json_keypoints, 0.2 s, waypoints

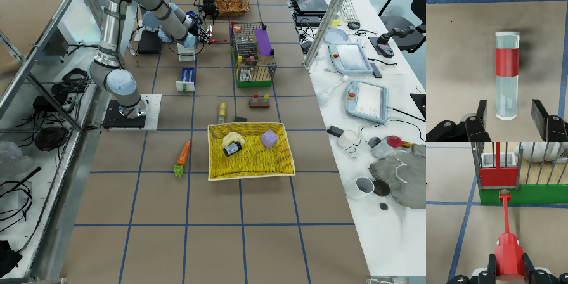R 401 158 74, 72 6 -69, 7 -100 -1, 31. L 398 367 68, 0 -1 -100, -100 2 0, 52. Camera 428 -1120 979, 0 50 -87, 100 0 0
{"right": {"points": [314.6, 150.5, 156.2, 399.5, 183.0, 73.8, 403.3, 132.5, 73.4]}, "left": {"points": [398.2, 367.6, 188.1, 362.4, 367.5, 68.1, 434.4, 366.3, 68.2]}}

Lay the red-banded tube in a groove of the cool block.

{"right": {"points": [314.7, 150.6, 156.2, 400.7, 168.0, 73.7, 402.2, 147.6, 73.5]}, "left": {"points": [398.4, 367.8, 155.0, 362.4, 367.6, 35.0, 434.6, 366.3, 35.0]}}
